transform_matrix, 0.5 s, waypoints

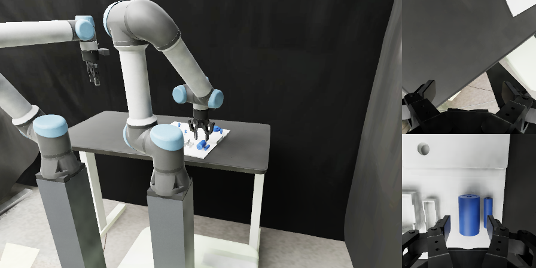R 366 -283 64, 0 0 -100, -18 -98 0, 47. L 330 253 326, 2 1 -100, -67 -74 -3, 85. Camera -807 -576 585, 90 22 -38, 24 -97 -1
right matrix: 0.984 -0.180 0.001 0.366 -0.180 -0.984 -0.003 -0.283 0.002 0.003 -1.000 0.064; gripper: 0.047
left matrix: 0.745 -0.667 0.023 0.330 -0.667 -0.745 0.015 0.253 0.008 -0.026 -1.000 0.326; gripper: 0.085

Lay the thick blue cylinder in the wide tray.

right matrix: 0.985 -0.172 0.001 0.366 -0.172 -0.985 -0.003 -0.284 0.002 0.003 -1.000 0.039
